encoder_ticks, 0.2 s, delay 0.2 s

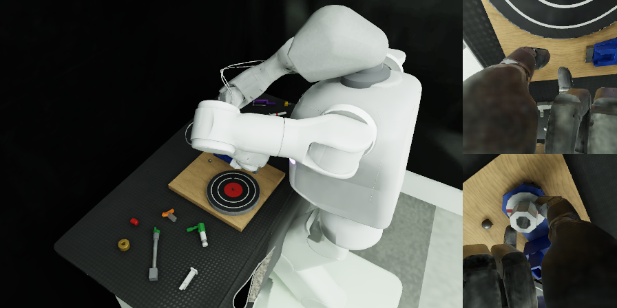R joints 95 -11 -52 49 -130 -45 34, 490 -52 58, 26 5 -96, 17 -99 0, 39, tips -45 -73 198, -41 -118 197, -21 -77 97, -3 -80 91, 17 -87 79. L joints 106 -24 -52 114 -114 -8 -23, 294 21 108, 10 4 -99, 54 -84 2, 19, tips -42 87 193, -41 112 193, -20 80 100, 0 82 92, 19 85 84. Camera -75 837 1086, 35 -61 -71, -86 -51 1
3124,1926,1451,2610,574,1537,2433,39,-45,-73,198,-41,-118,197,-21,-77,97,-3,-80,91,17,-87,79,3259,1770,1459,3341,750,1956,1789,19,-42,87,193,-41,112,193,-20,80,100,0,82,92,19,85,84

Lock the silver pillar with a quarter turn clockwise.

3116,1933,1446,2595,579,1531,2433,41,-45,-73,198,-41,-118,197,-21,-77,97,-3,-80,91,17,-87,79,3259,1770,1459,3341,750,1956,1789,19,-42,86,193,-41,112,193,-20,80,101,0,82,92,19,86,84
